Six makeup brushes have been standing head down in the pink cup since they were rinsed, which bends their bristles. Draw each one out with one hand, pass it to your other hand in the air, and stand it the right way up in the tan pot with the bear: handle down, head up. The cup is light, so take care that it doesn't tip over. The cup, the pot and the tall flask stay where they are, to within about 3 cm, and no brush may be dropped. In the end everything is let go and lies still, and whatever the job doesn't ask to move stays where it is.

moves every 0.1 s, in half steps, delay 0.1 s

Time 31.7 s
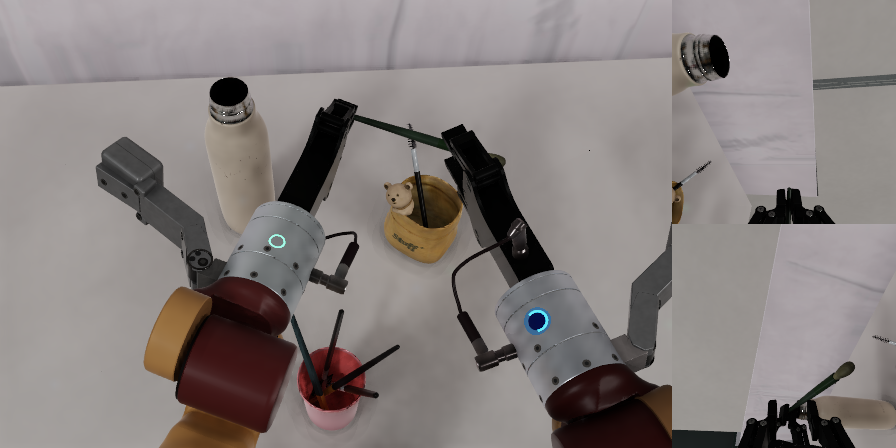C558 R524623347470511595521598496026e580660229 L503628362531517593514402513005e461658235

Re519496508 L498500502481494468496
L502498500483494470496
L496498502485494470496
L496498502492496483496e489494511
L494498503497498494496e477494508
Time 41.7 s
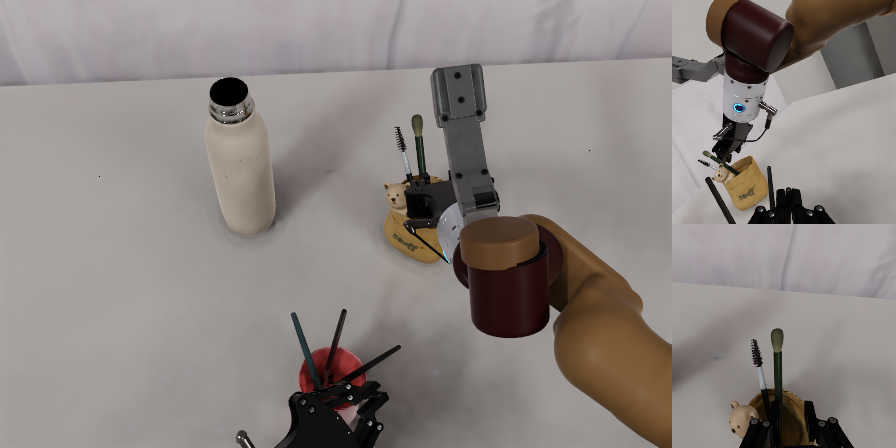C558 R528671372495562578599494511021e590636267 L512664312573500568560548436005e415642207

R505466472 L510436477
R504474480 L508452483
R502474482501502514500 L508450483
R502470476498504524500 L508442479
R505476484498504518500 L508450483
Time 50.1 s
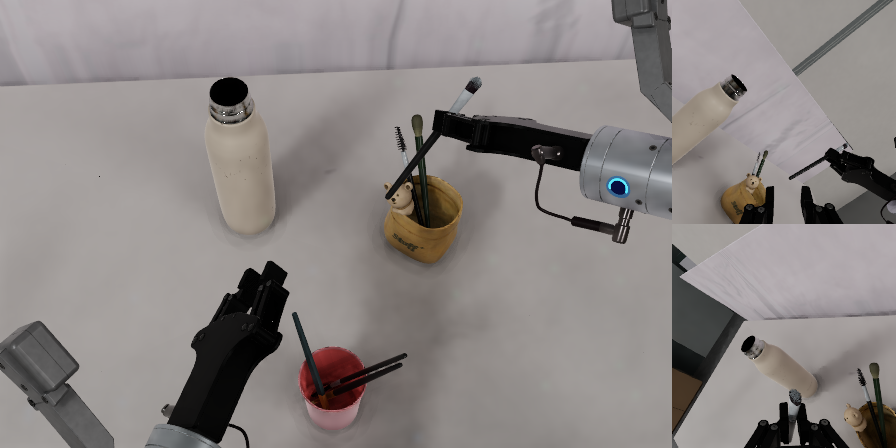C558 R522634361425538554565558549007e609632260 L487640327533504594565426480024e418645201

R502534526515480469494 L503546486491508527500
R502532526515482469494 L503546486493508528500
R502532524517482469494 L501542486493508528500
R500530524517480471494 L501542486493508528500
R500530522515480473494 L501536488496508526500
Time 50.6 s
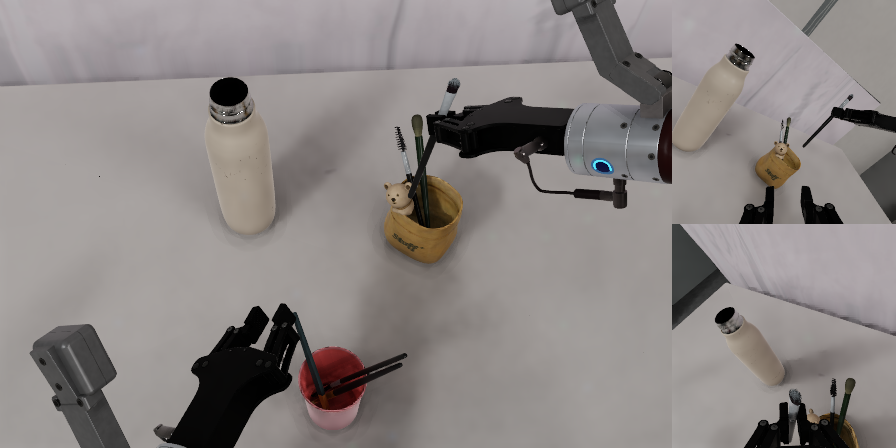C558 R522642367428550548566531568007e608622267 L488652323537518591580443479024e413640201

R502518516510488483494 L501522492497504516500
R503514512507492485494 L497520494497504514500
R503516512510490483494 L499520492497504514500
R499514512509490485494 L499518492497504514500
R501512510507492487494 L499514494497504512500
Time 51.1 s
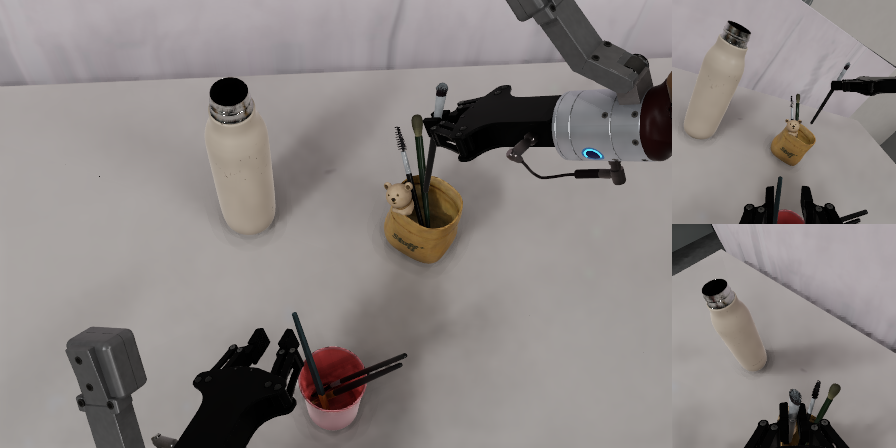C558 R523647371432558545562513578007e607616272 L488658321538527588586455476024e410637202

R501512508505492488494 L497512494499502510500
R503512508507492489494 L497512494499502510500
R503512510507492487494 L499514492497504510500
R503512508505492486494 L499510494497502510500
R499504506503496494494 L498504498499500506500
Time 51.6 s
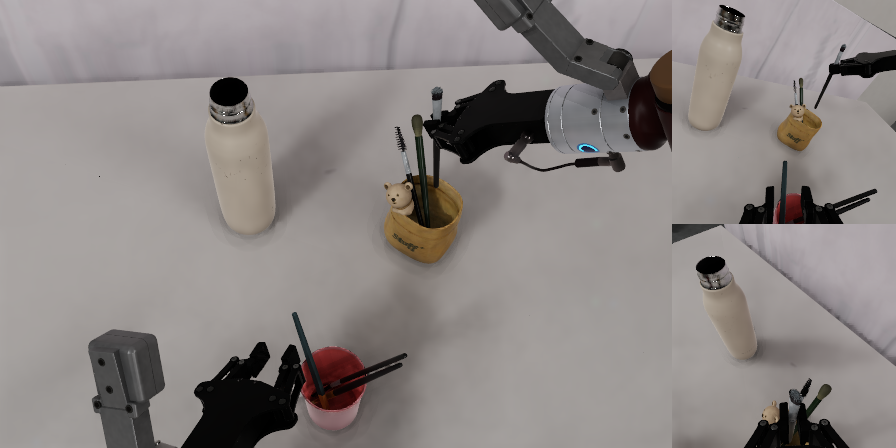C558 R523650373435563543556501583007e605612274 L488662319538534586590464475024e409636203

hold
hold
hold
hold
hold
hold
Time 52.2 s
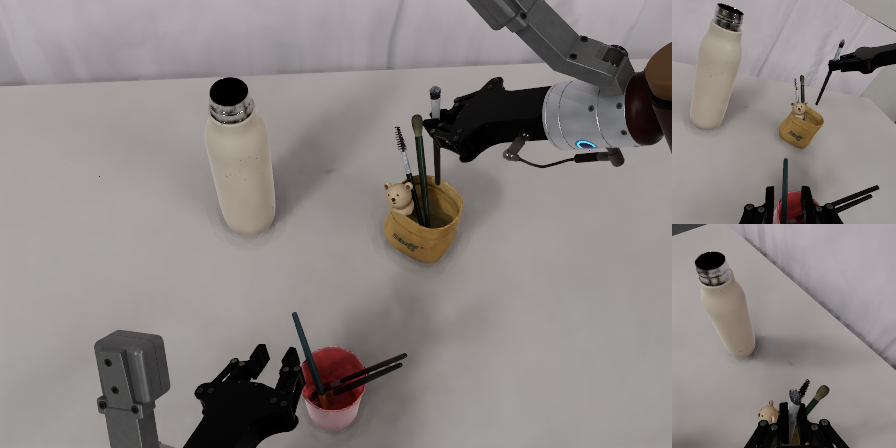C558 R523650373435563543556500583007e604612275 L488662319538533586590465474024e409636203

hold
hold
R504520496 L505506511
R507540493 L510510521
R511562491 L517514532498500498500
R511566491 L517514534
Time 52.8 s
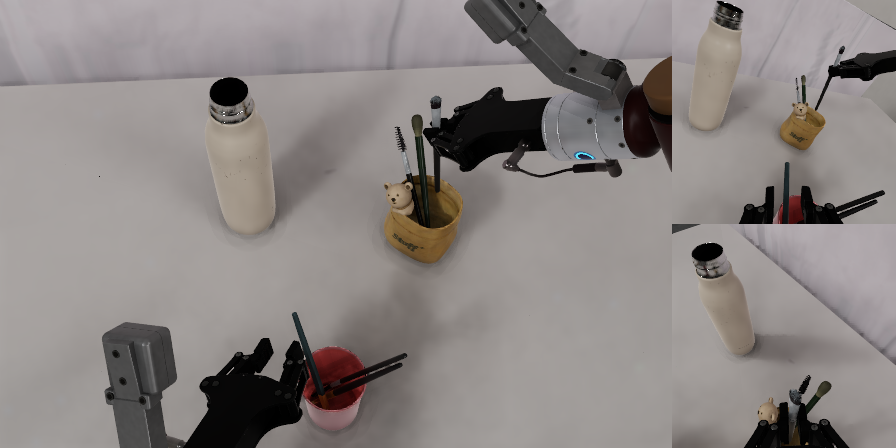C558 R524654373435562543556500583007e605613274 L489664322537534586590465475024e411638205

R511558493 L514512527
R511548495 L510508521
R508538497 L509506515
R506534497 L507504511
R504526496 L505504509
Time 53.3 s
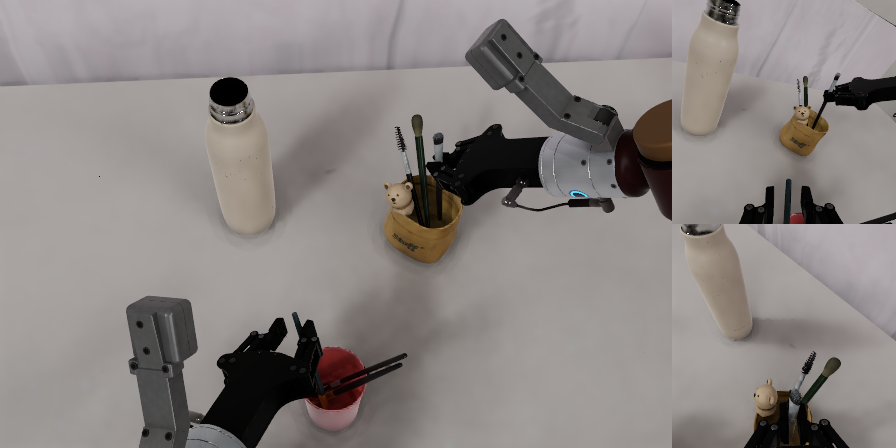C558 R525666372435562543556500583007e605617272 L492666327538534586590464475024e415642210

R504522498 L503502506
R502518498 L504502504
R502518498 L504502504
R502518498 L506502505
R504518498 L505502507
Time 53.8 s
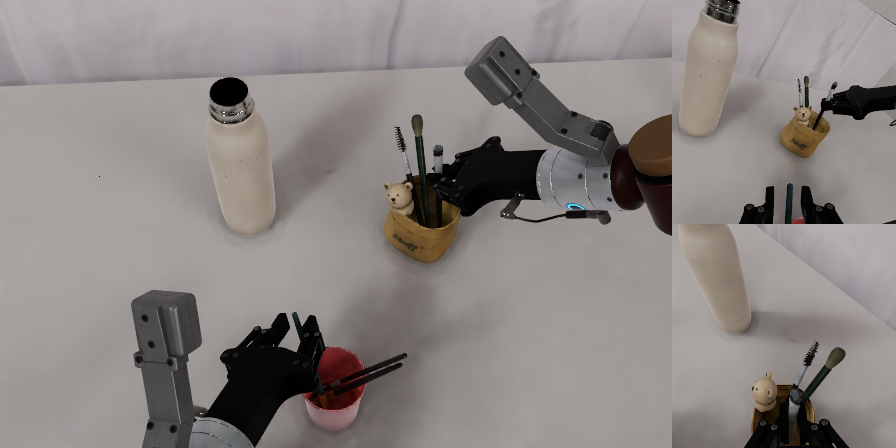C558 R526670372435562543556500583007e604619272 L492666329538534586590464475024e416643211

R502512496 L504502504
R502508498500500498516 L502502502500500500476
R500504498500500498516 L502500500500500500476
R500504498500500498513 L504500500500500500486
R500504498 L502500502
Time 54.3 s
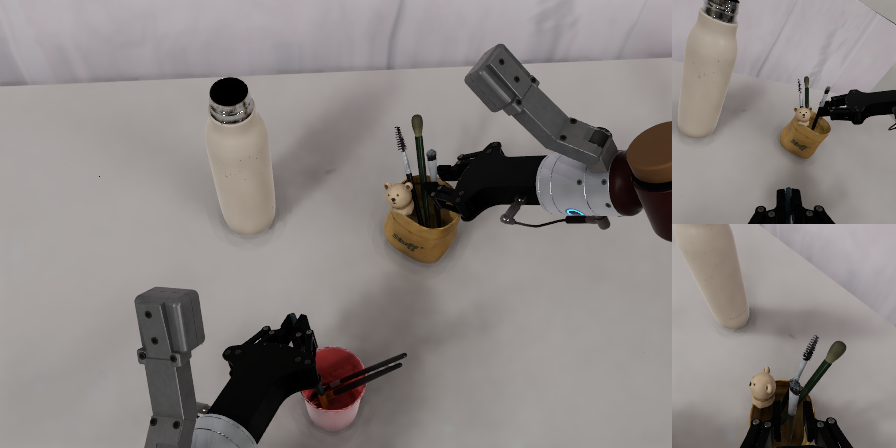C558 R526672371436563544556500583020e604619272 L493667330537534586590464475005e416644211

R500504498
hold
hold
hold
R507494495 L500492504
R511484491 L497484508
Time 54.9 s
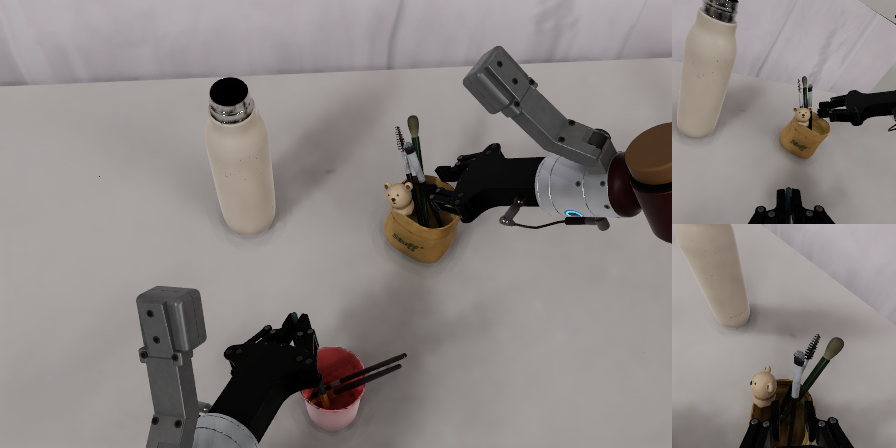C558 R526672371436563543556500583021e606619271 L493667330538534586590464475005e416644212

R521470488 L492464517
R527458486 L488448523
R530452485499508512500 L485438527
R526450484494516522500 L485438527
R520458480491520527500 L485438529
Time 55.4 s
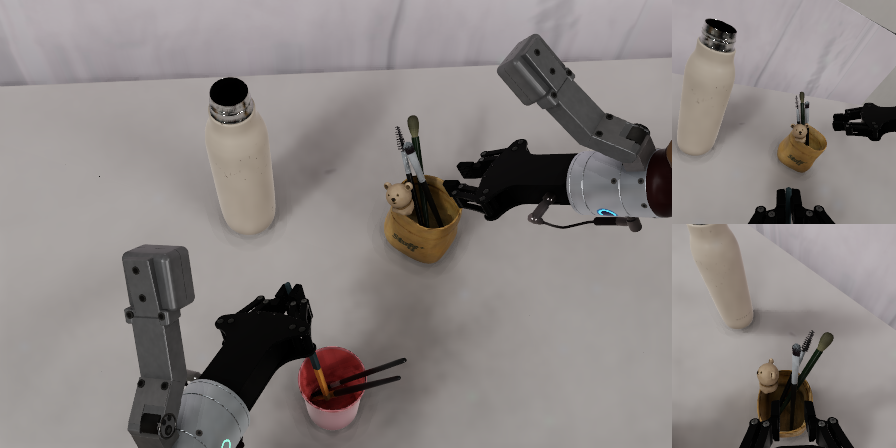C558 R532664367434561545559504581021e612618267 L492658334538535586590463475005e416642216

R512458477491522529500 L485438529
R504462474489524531500 L485436529
R500464476489524531500 L485436527
R494468475489522531500 L485436527
R492468475489522529500 L485438527
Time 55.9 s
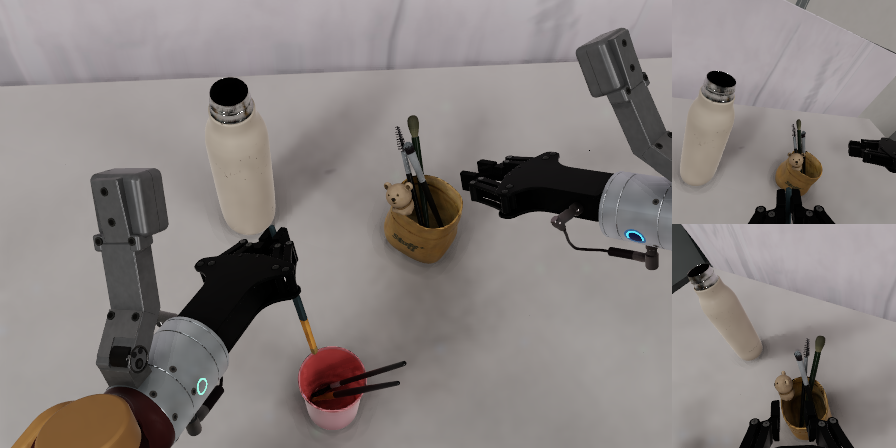C558 R533654362430547554570528566021e619624257 L489644340538535586590464475005e416640222

R490470477489524529500 L487438529503498494496e512502527
R488468477489524531500e496542459 L487438531503498490496e516504526
R484472476489522531500e492544461 L499456532502496480496
R482472476491522533500 L509468535502496474496
R484474476489522531505 L523490534503496470496
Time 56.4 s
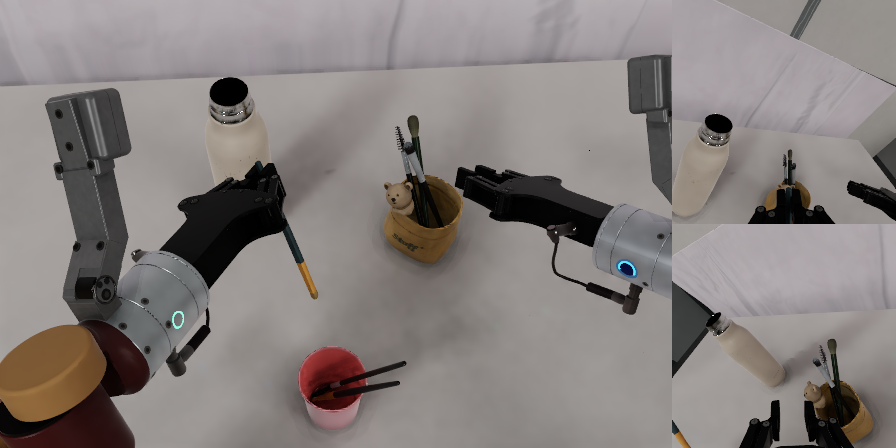C558 R530646356432533566570555545021e619634247 L489631348541529587585453476005e420642229

R484476478489524531505 L525498536503496470496
R484474480489524531500 L531512531501496470496
R484478478489522531500 L532518527501496470496
R488478483489522531500 L532520523501498470496
R488480483489522531500 L528520523499498472496
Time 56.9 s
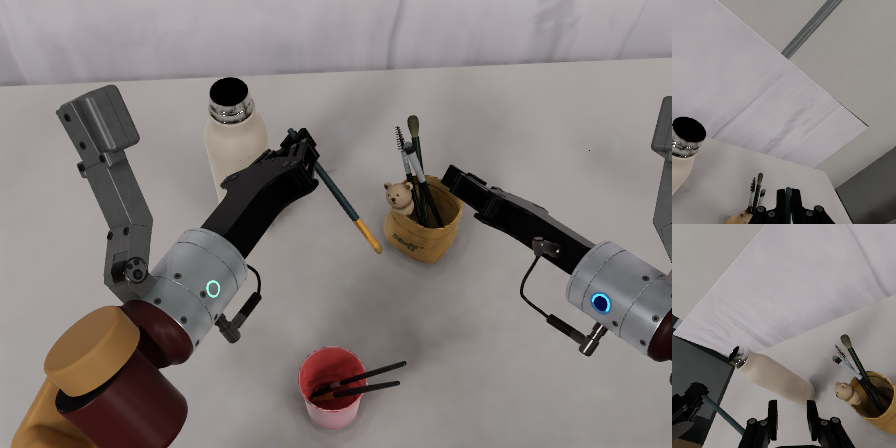C558 R527641351439524576561575526026e615641240 L495630355544515589572434476005e429648231

R487480485489524531500 L524518520499496472496
R489482485489524531500 L522514518501496470496
R489482485489522533500 L517514514501496470496
R493484487489522531500 L513514511499496470496
R495490493494514520500 L505510509500498482496
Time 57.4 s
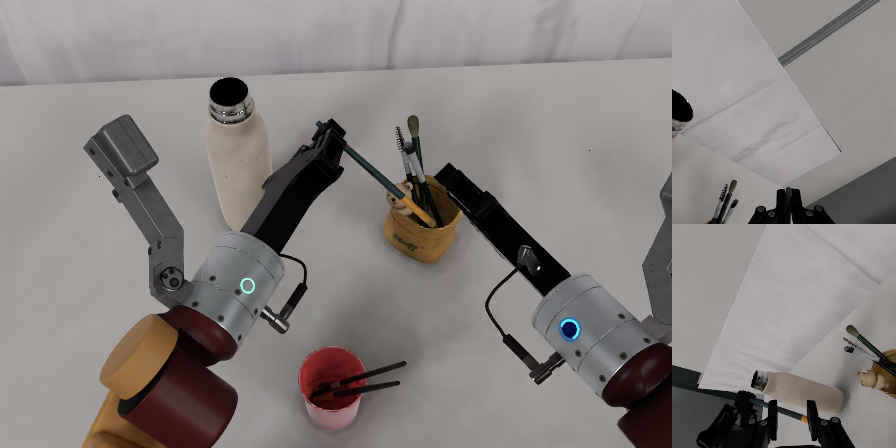C558 R524637348451517585542590507026e607649235 L501633360544503590553418477005e438654231

R497490494494514520500e461524482 L501506506500498482496
R499490494492520525500 L501502508500496476496
R497492494492514519500 L503506506500498482496
R496492496492514519500 L500506504500498482496
R500490496492520525500 L497502506500496474496
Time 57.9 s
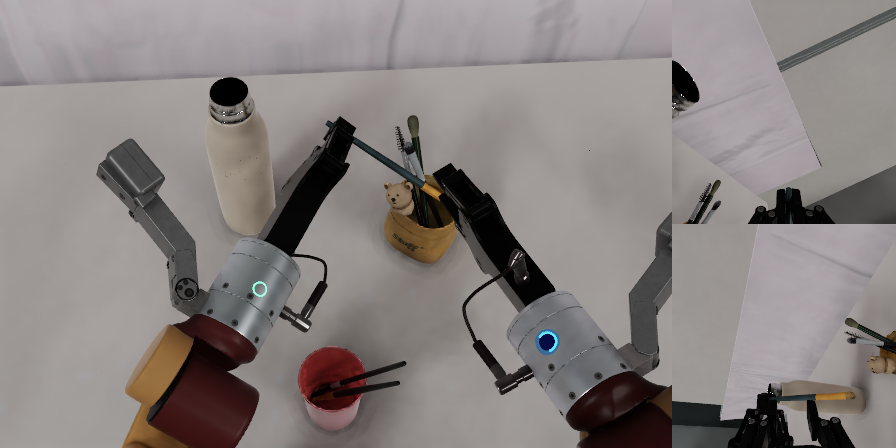C558 R524635347461515591525597495026e596656230 L503633362542494590537410477005e445657230

R495492493489522531500 L502504504501496470496e543520486
R495496493489522531500 L500506504501496470496e543518486
R496496496489520529500 L496506504501494470496
R496498496489518527500 L494506503501494470496
R498498498495510516500 L496504502501496470496
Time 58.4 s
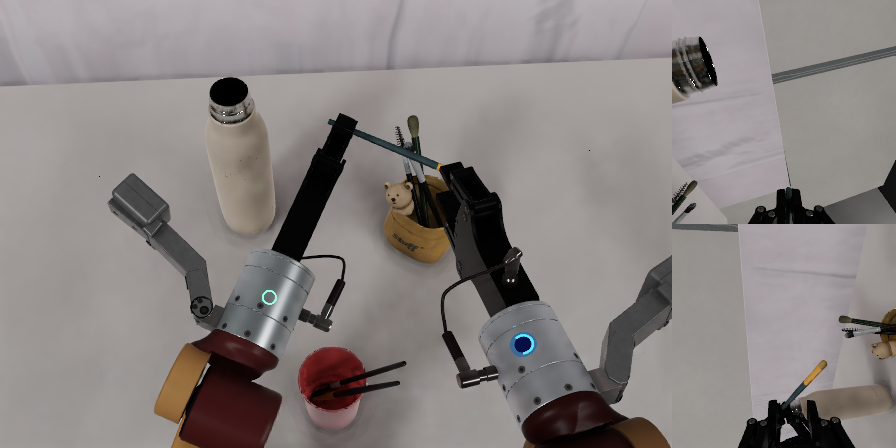C558 R524633346475515596500599485026e585660228 L504633363537483591515404476005e453660227

R496500500 L494506501499496470496
L494506501498496474496
L496504502500496476496e506502499
L494504501501498486496e496498502
L502504500
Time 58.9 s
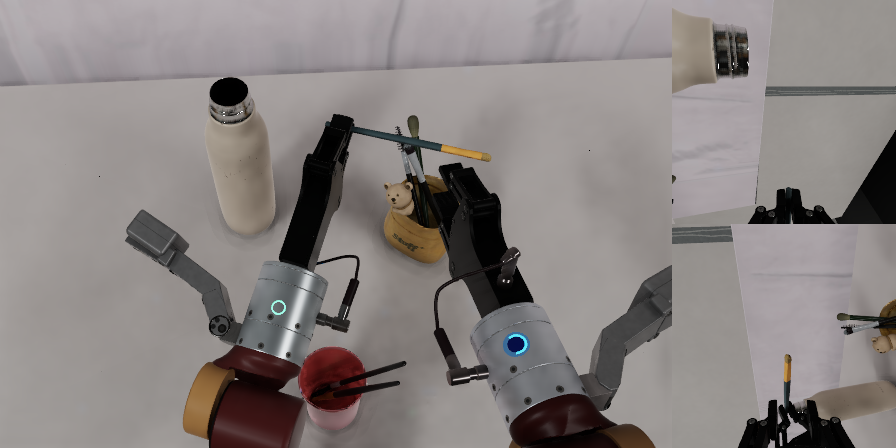C558 R523633345476515596495598483026e582660227 L503633363529474592492403475005e459661226

hold
hold
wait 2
R495504530500498500500
R489508557500494500500
R494504546
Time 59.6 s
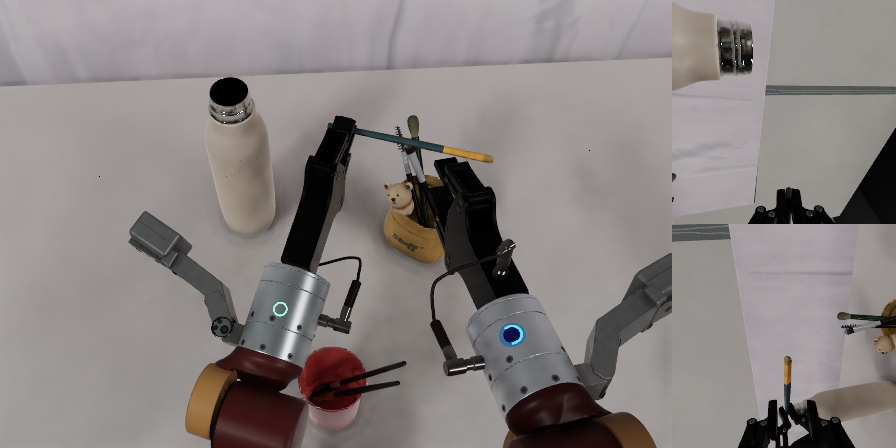C558 R522635351474515595495598483026e581660230 L503633363529474592492404475005e458661226

R496502538500500498491 Le482496504
R490504539500500500491 Le479494506
R493502529500500500477 L504500498
R499500512500500500482e512494517
R500500502500500500491e519494512
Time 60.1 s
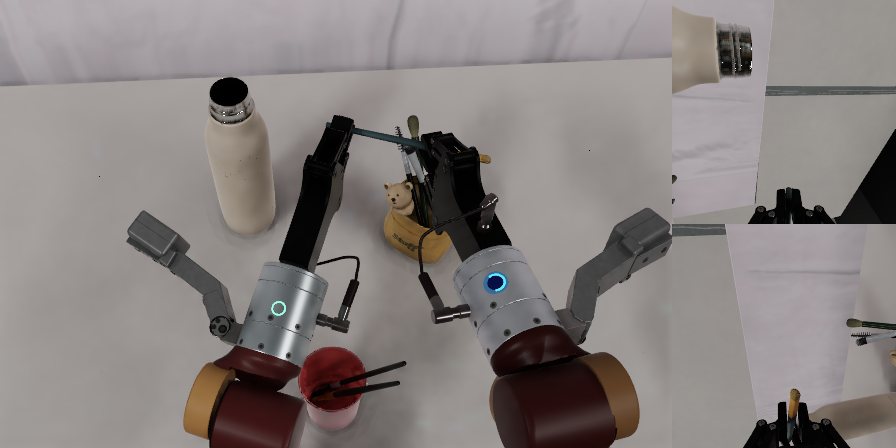C558 R521635358474515595495598483008e579659236 L503633363529474592493403475005e456661227

R500500502502500498494
R500500500502500498494 L500502498498500500521e482496504
R502500500500500498494 L502502498500500500521e482494504
R504500500 L495502491500500502516
R506500499 L483506484
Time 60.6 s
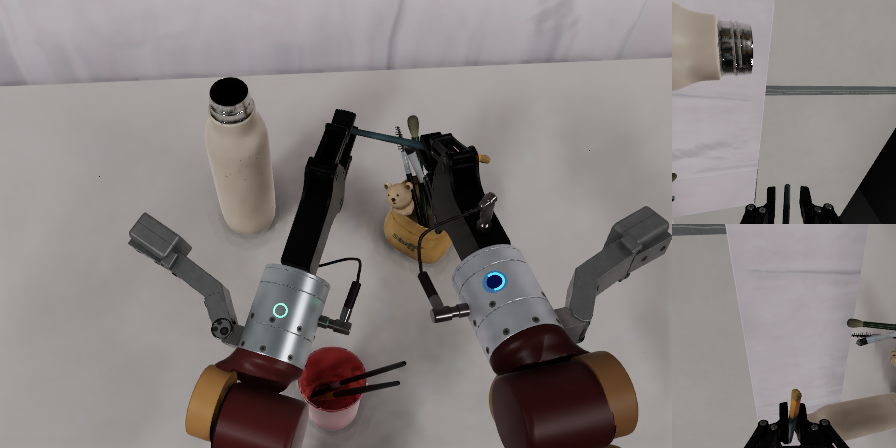C558 R521635358474515595496598483007e581658237 L503633362529474592492404475023e454660227

R510498497 L470512473501498508500
R515500493 L465514467503496514500
R519500494501496494494 L469514465506496525500
R521502494499494488494 L477514464507494535500
R520500496500492482494 L484520458508494539500
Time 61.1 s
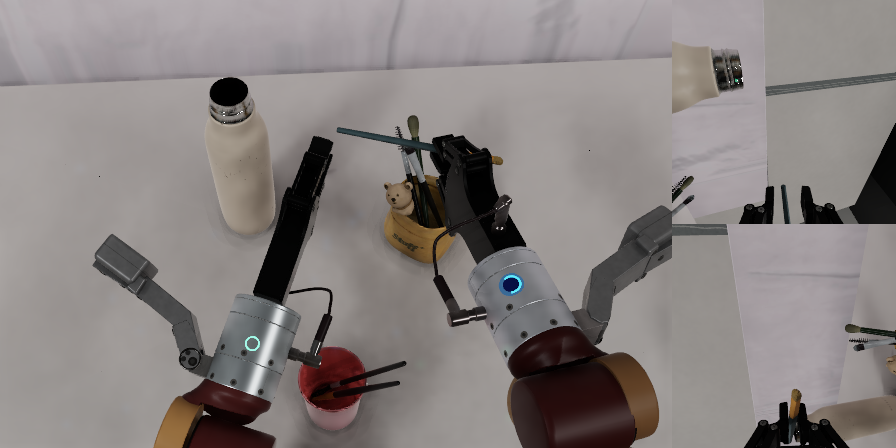C558 R524636357473516595499599483007e584657237 L497635355531475592507404472024e447660220

R516498498500490478494 L490522453509496537500
R516500501500490474494 L493524449509496537500
R516500503500490474494 L495524447509494537500
R512502505500490474494 L499528444507494537500
R510502505500488474494 L502528440507496535500
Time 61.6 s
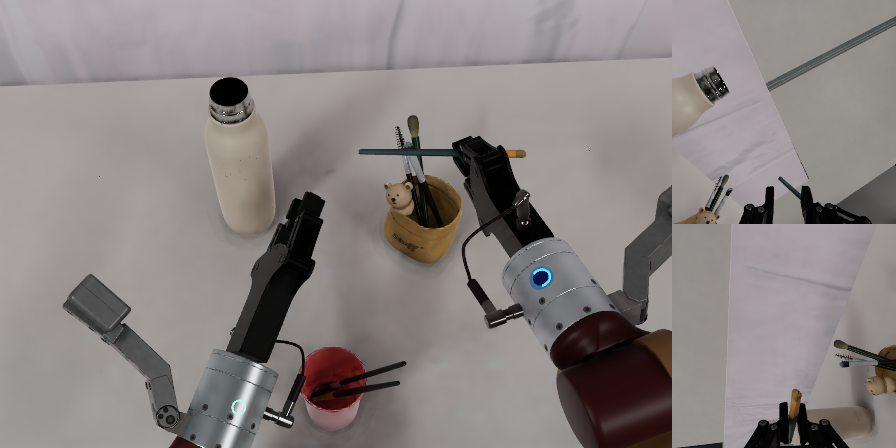C558 R528637357469523592520596483007e593654240 L495640344535479591541416465024e436657212

R507506507500488474494 L504528436507496535500
R509510509498490474494 L504532436507496537500
R505512511499490472494 L508532434509496537500e476484454
R505510513501488472494 L508532434509496535500e480484454
R505512514500488474494 L508532436507496535500
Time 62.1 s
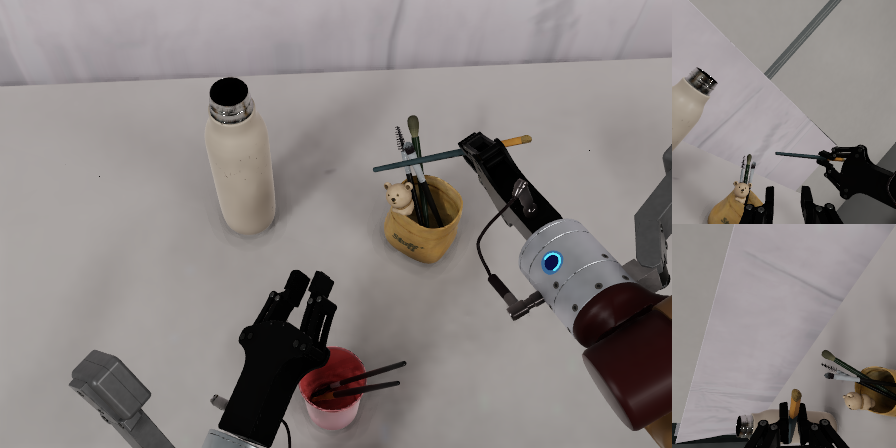C558 R530639359466532589546588486007e600648246 L496648327537483591571441461024e427653201

R506512517498490474494 L510532437507496537500
R504514516498490474494 L514530437507496535500
R504512516500490474494 L516532437507496535500
R504514516500490474494 L516530441507496535500
R504514516498490474494 L515530445507496535500
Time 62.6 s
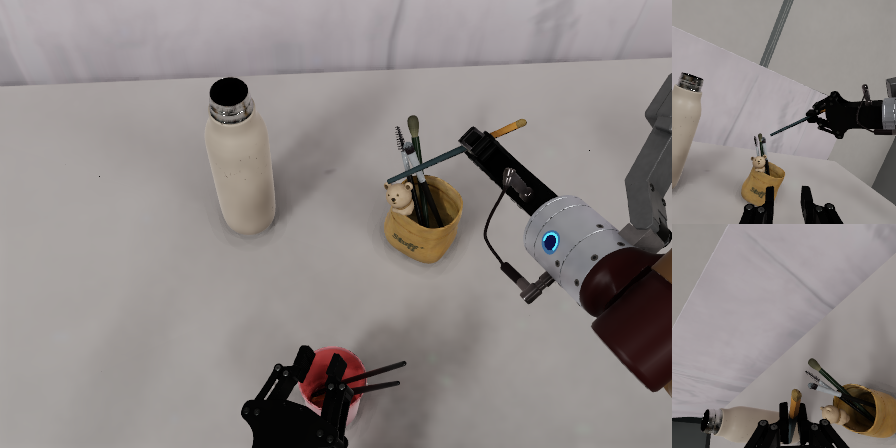C558 R531642363466540585566575491007e603643252 L499655313537489592588473461024e424649192

R504514518499490472494 L517530449507496535500
R504514518501488472494 L519530452507496535500
R502514518498488474494 L518526456507496535500
R504514518498490474494 L518524459507496535500
R504512520500490474494 L519522468507496533500
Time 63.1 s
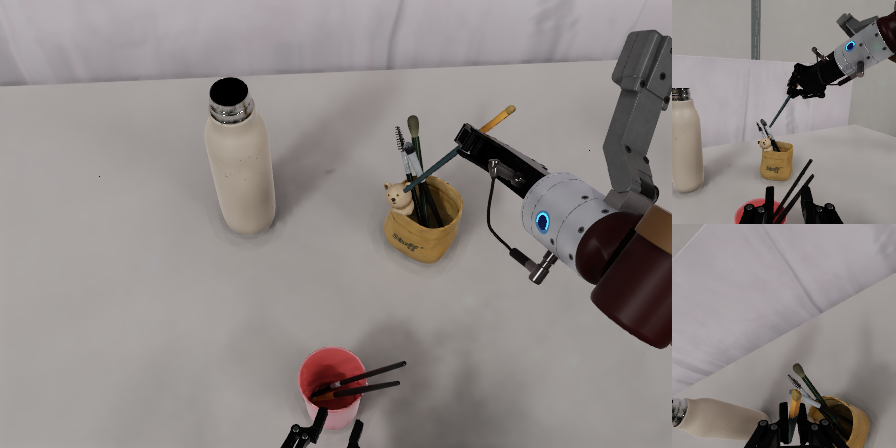C558 R532645367468548582581559497007e604638258 L502660303535494593593505465024e423647188

R502514518500490474494 L521522474507498533500
R502514516498490474494 L518520482507498535500
R502512516498488474494 L517518488507496535500e513508493
R504512516500488474494 L529514493507500537500e516512498
R500500500500500500494 L500500500500500500500
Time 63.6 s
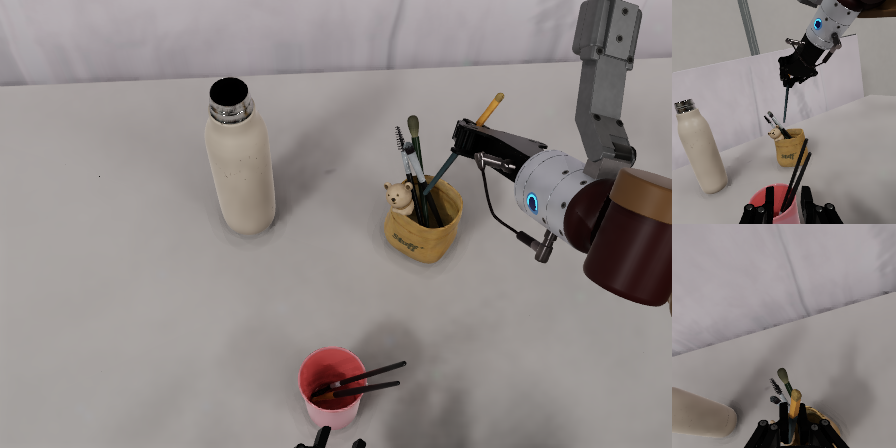C558 R533649372472555579592539505007e603633263 L502664302530498595591532473024e424648186

R500500500500500500494 L500500500500500500500
L506510499502498518500
R502502502
L504500496
L504500496
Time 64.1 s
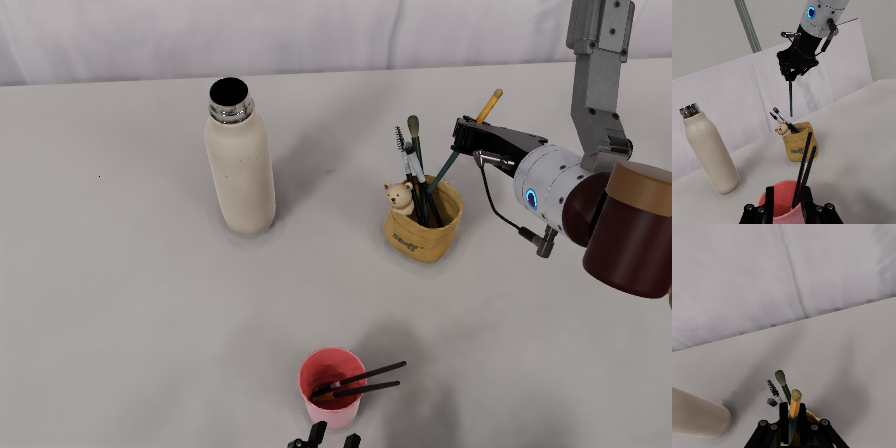C558 R533648372473556579593537506007e603632264 L501665303528498596589537475024e425649187

L502500496
hold
hold
hold
hold
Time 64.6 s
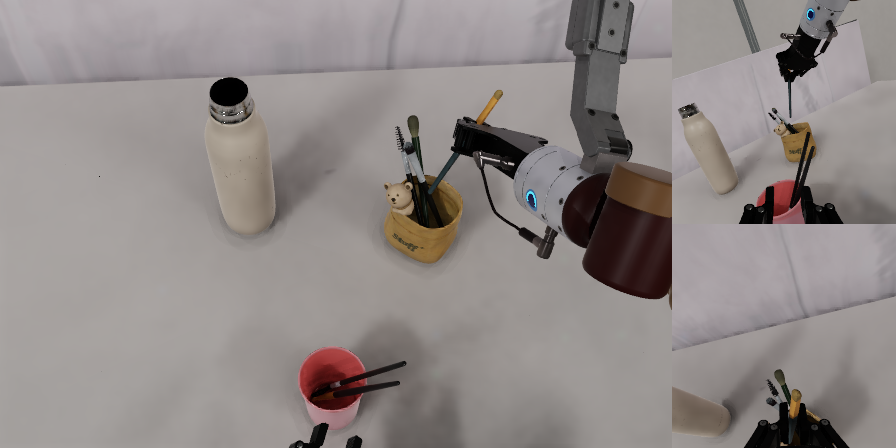C558 R533649372473556578593537506007e603632264 L501665302528498596590536474024e425649187

hold
R500502502 L500502504
R500502502500498498494 L499506508
R502504504499498492494 L500512520500502504500
R503504506499498490494 L499516528501504506500
R503504506501496490494 L512508527507508513500
R503504506501496490494 L524502520511512515500
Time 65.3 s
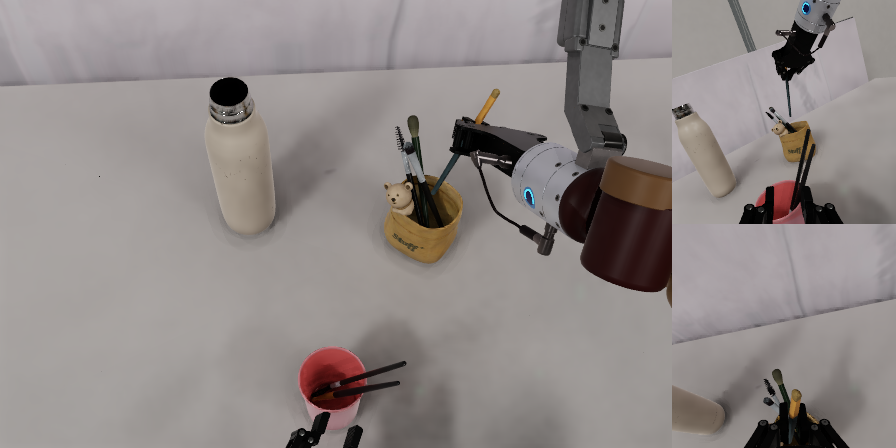C558 R533649373474557578594532508007e603631265 L502667306531498595588539472024e425649190

R503504506499498490494 L529500515509512513500
R504502504499498494494 L519502510505506509500
R500502504 L516500505503504508500
R502502504500500496494 L516502503503504508500
R502502502 L516500503503506506500
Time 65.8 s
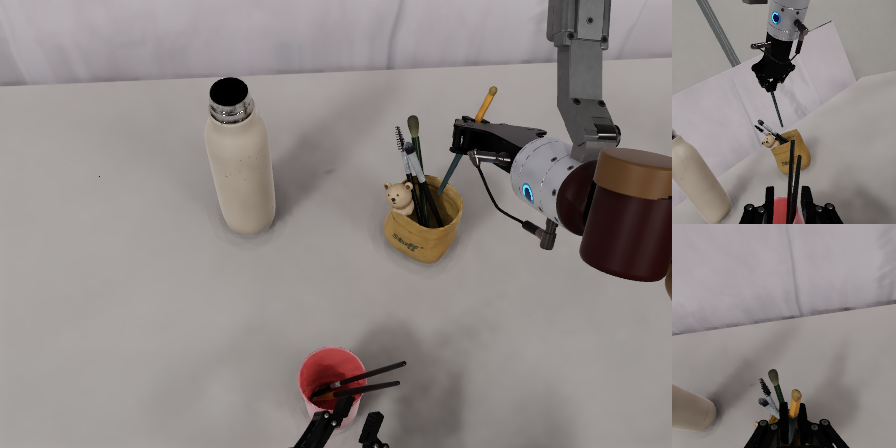C558 R534650374476559577596527510007e602629267 L507666309538495592581550469024e426651194

R500502502 L516500503501506506500
R502502502500498498494 L516500505503504506500
R502502502500498496494 L516500503503504506500
L510502503
hold
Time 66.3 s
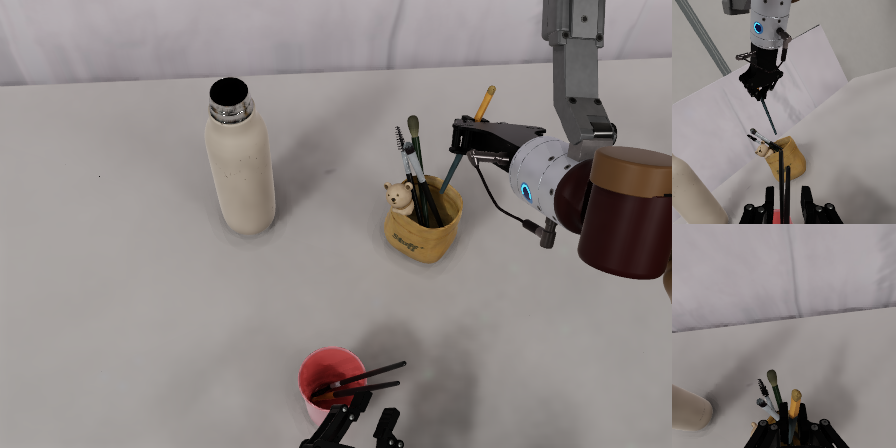C558 R534650374476559577596525511007e602629267 L510666309542495591578554467024e426651196

hold
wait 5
R495520493 L502498502
R489540487 L502498502500500498500
R482564482 L505498513
R480572482 L508498521
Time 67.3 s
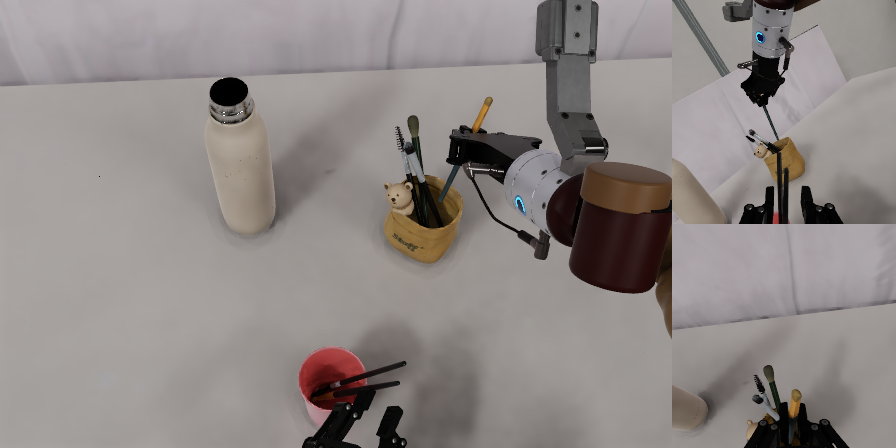C558 R533655373477559577596524511007e602630266 L511666310542495591577554467024e427652197

R487556487 L506498517
R489556487 L507498515
R487558489 L506500517
R487558487 L507498515
R493538491 L503500508
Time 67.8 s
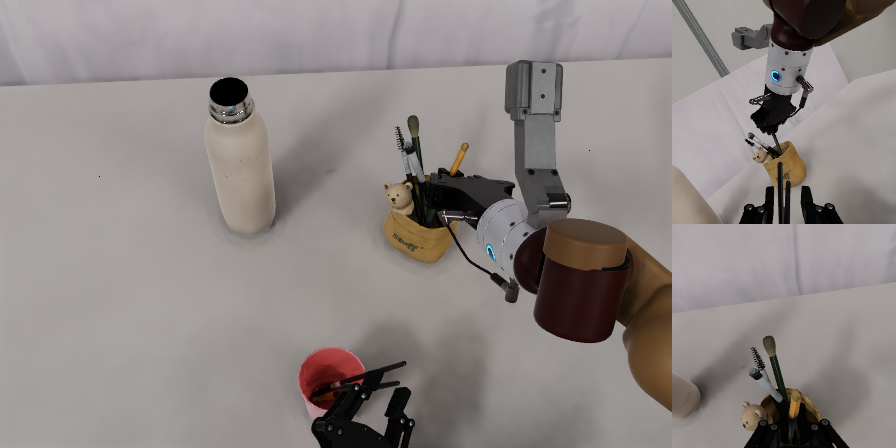C558 R529669370476559577596524511007e600635263 L513666314542495591578554467024e429654200

R496518496498500500516 L502500504498500500476
R498510496498500500516 L502502502498500500476
R500504498500500502513 L502498502500500500486
R500504498
R503498492 L502490498496506502500
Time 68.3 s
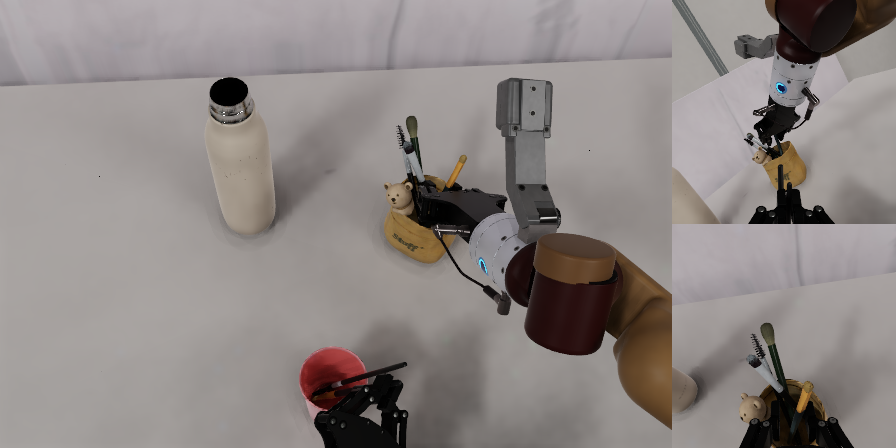C558 R528672370476559577596524511021e600636262 L513666315542495591578554467004e429654201

R505490488 L505480494492514503500
R506476478 L505458494489524505497
R511466471 L507446493485530507497
R509464471499506508500e512512479 L505436492485532509497
R508468475496510518500e508518477 L507434491485532509497
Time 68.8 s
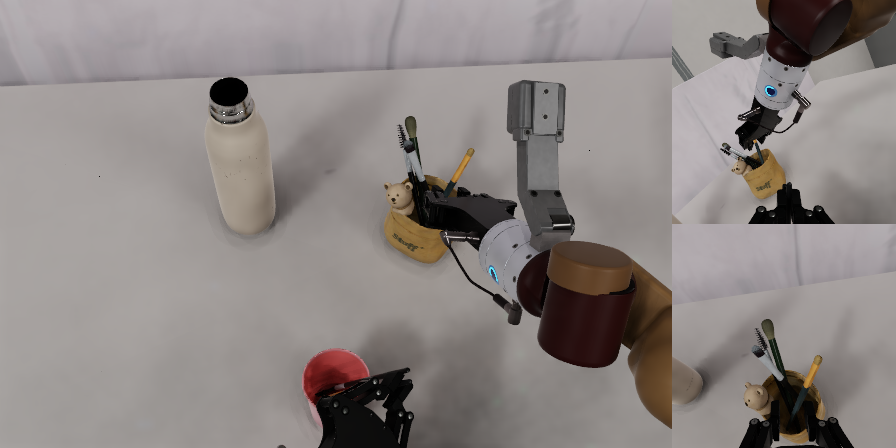C558 R530668365477559577596525510021e603636260 L516660313559508581567551446004e420648204

R502476478495512528500 L507434493485532509497
R504476482495516532500 L507436493485532509497
R504480482495518532500 L506426501488520497497
R501478484495518532500 L505418507489510487497
R499488488496510520500 L504446504493506491497
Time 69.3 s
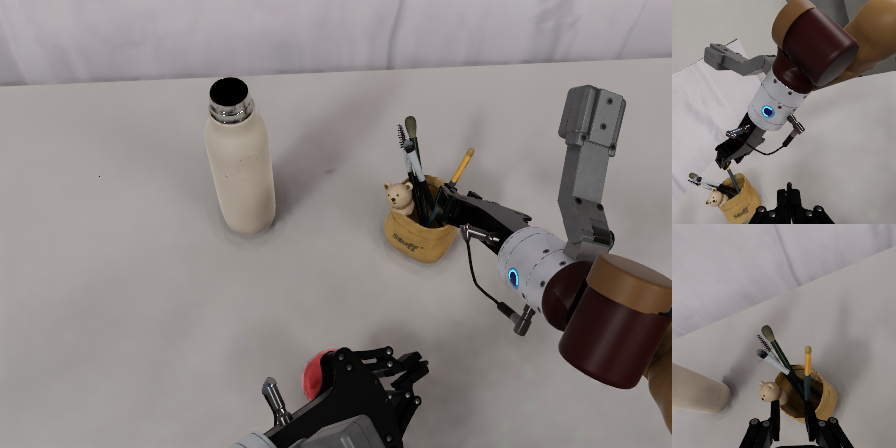C558 R531661360472557578588547497021e604641255 L519645311576521561550542424004e412639212

R499488492498510518500 L493458529495498486497
R499484490496512524500 L489460551490492475497
R499486490496510522500 L487466549492492477497
R501486492498510520500 L483478553492494479497
R497486490496512522500 L480484564490494477497
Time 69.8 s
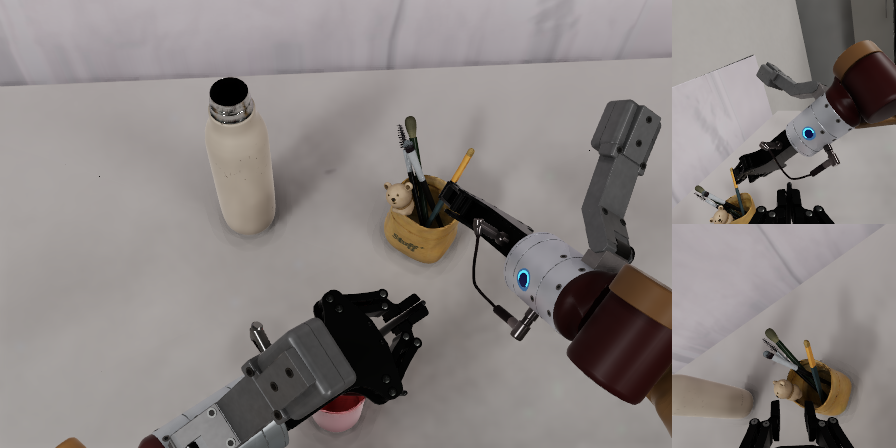C558 R530658358470553579576563487021e603644250 L517635320578512562557525422004e417643217

R497486490496512522500 L477486570492492477497
R497484490496512522505 L477488570492492477497e538528524
R497484490496512524505 L475492572488492475497
R495484491498510522500e482520480 L476492566490492477497
R495484491496512526500e476524478 L476494564490490475497
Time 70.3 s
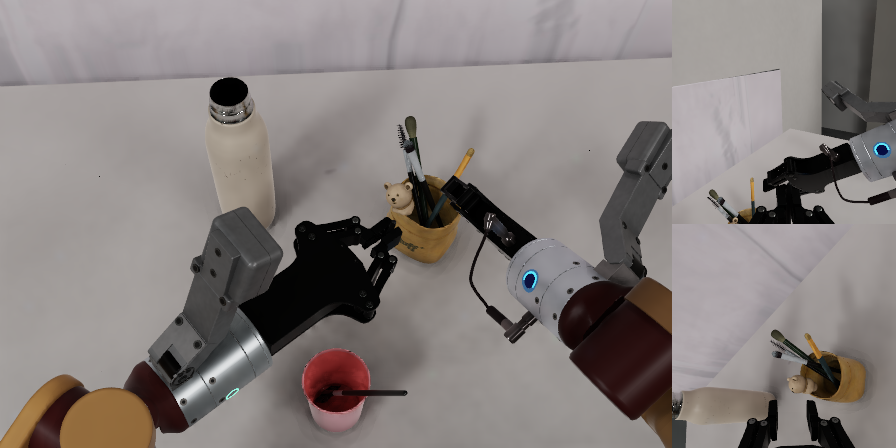C558 R529655356468550580563575478026e600647247 L513633335576503565565507424004e424648223

R495482489495516530500 L475494570487490471497
R497486492496512520500 L481496550490494479497
R495488489496512522500 L482494544492492477497
R495480491495516530500 L481492550489490469497
R493480487495516534500 L481494552485488464497
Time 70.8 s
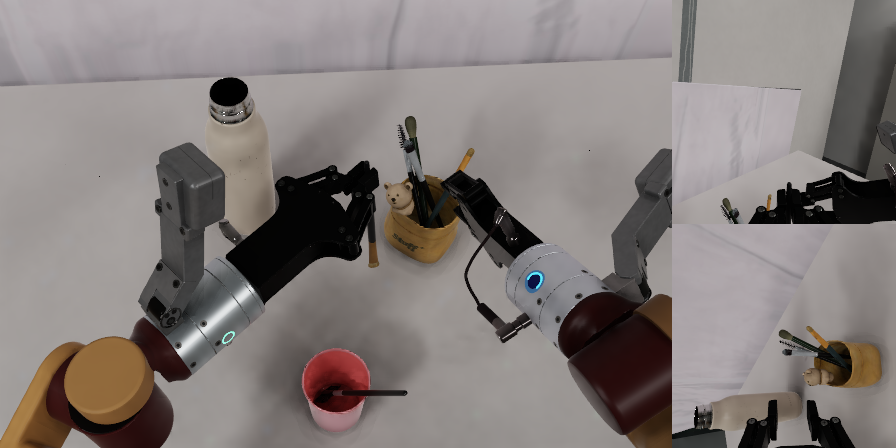C558 R528651354467547582543585469026e595652243 L509632349571493570568485429004e433652228

R493478489495516534500 L479492548485488464497
R493478489495518534500 L484494539485490464497
R491478489495518534500 L485494533485490466497
R491478487495516534500 L488496525485488466497
R493478489495516534500 L488498519483488464497
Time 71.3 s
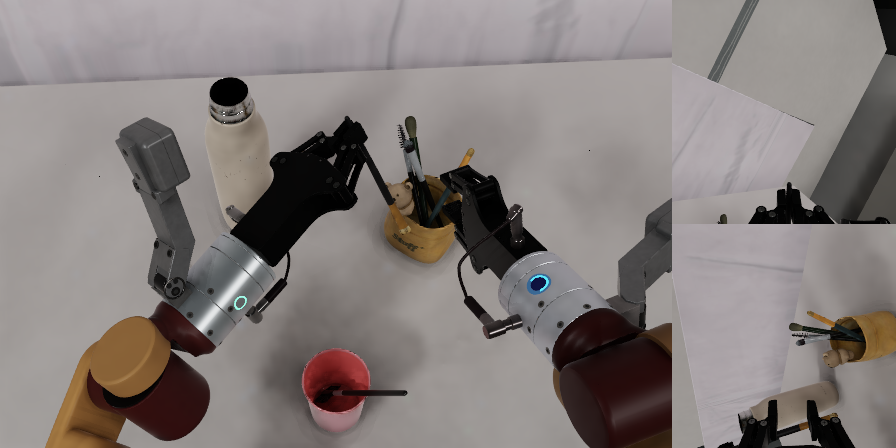C558 R526645351467541585508591460026e586657237 L506630359559481578564452440004e445657230

R493478489495518534500 L491500513483490464497
R493478489495518534500 L489500511483490464497
R493478487495518532500 L491500509483490464497
R495480489495518532500 L493500505485490466497
R497486494496510520500e496502496 L494500501492492479497
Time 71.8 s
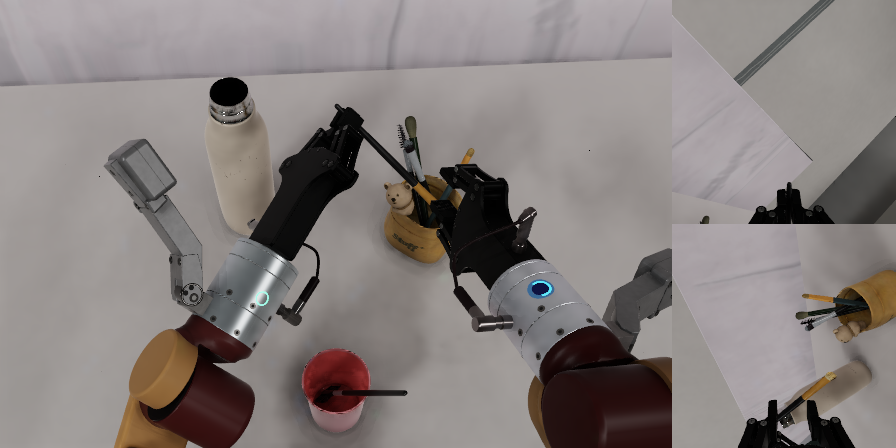C558 R524641349470536588480588457026e577659233 L505629362547477585551428452004e455660228

R499490494496508518500e508498501 L494502501494494481497
R501484494498510518500 L492500503492492479497
R495484491498510520500 L496502502488492477497e505502494
R495492493499506514500 L496500500493496485497e486498499
R499492494499508514500e512498503 L500502498495498489497
